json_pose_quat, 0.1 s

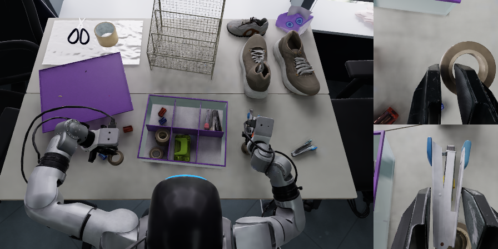R 333 -218 85, 80 -6 -60, -14 -99 -9, 25. L 251 229 82, -3 -49 -87, -100 -1 4, 11. Camera -2 7 851, 41 -1 -91, 1 -100 1
{"right": {"position": [0.333, -0.218, 0.085], "rotation": [0.009, -0.889, 0.085, -0.449], "gripper": 0.025}, "left": {"position": [0.251, 0.229, 0.082], "rotation": [0.191, 0.692, -0.676, 0.166], "gripper": 0.011}}

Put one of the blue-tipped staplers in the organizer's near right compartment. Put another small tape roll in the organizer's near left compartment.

{"right": {"position": [0.318, -0.189, 0.084], "rotation": [0.027, -0.892, 0.083, -0.444], "gripper": 0.000}, "left": {"position": [0.261, 0.208, 0.083], "rotation": [0.192, 0.702, -0.665, 0.165], "gripper": 0.000}}
